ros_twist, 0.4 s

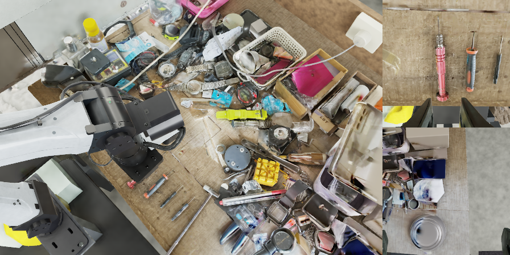R 271 -316 313, 46 1 -89, -1 -100 -2, 98. L 214 202 93, 5 -1 -100, 0 -100 1, 26. Camera 151 -11 759, 27 27 -92, 70 -71 0

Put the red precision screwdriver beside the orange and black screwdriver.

right_twist: {linear: {x: 0.000, y: 0.000, z: 0.000}, angular: {x: 0.00, y: 0.00, z: 0.00}}
right_gripper: {position: 0.098}
left_twist: {linear: {x: 0.013, y: -0.011, z: 0.120}, angular: {x: -0.02, y: -0.31, z: -0.01}}
left_gripper: {position: 0.026}
